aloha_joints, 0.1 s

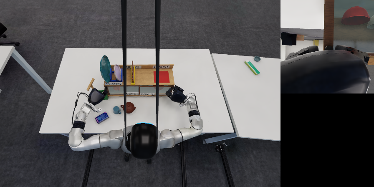R joints -42 -76 66 19 -80 4 -70, 372 -217 167, 92 8 -38, -10 99 -3, 33, tips -20 59 120, -21 107 119, -53 46 56. L joints 50 90 33 -14 29 -19 20, 273 277 197, 51 12 -85, 61 -75 26, 40, tips 10 60 125, 15 114 123, 51 52 62. Camera -139 14 1049, 46 0 -89, 4 -100 2
[0.865, 1.569, 0.575, -0.237, 0.507, -0.334, 0.354, 0.42, 0.010, 0.060, 0.125, 0.015, 0.114, 0.123, 0.051, 0.052, 0.062, -0.735, -1.334, 1.154, 0.323, -1.394, 0.070, -1.225, 0.35, -0.020, 0.059, 0.120, -0.021, 0.107, 0.119, -0.053, 0.046, 0.056]

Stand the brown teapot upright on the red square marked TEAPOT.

[0.865, 1.569, 0.575, -0.237, 0.507, -0.334, 0.354, 0.49, 0.010, 0.060, 0.125, 0.014, 0.114, 0.123, 0.051, 0.052, 0.062, -0.730, -1.346, 1.150, 0.314, -1.388, 0.074, -1.222, 0.47, -0.020, 0.058, 0.120, -0.021, 0.107, 0.119, -0.053, 0.046, 0.056]
